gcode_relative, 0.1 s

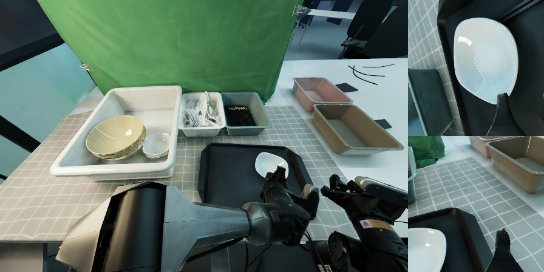R 165 -366 146, 87 -36 -34, -40 -92 -4, 42. L 191 -185 84, 62 -31 -72, -66 29 -70, 36. Camera 2 37 545, 66 1 -75, -1 -100 -2

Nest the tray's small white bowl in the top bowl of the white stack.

T1 G91 G1 X0.0 Y0.0 Z0.0 A0.0 B0.0 C0.0 S40.1
T2 G91 G1 X0.3 Y-0.2 Z0.4 A0.0 B0.2 C0.3 S36.9
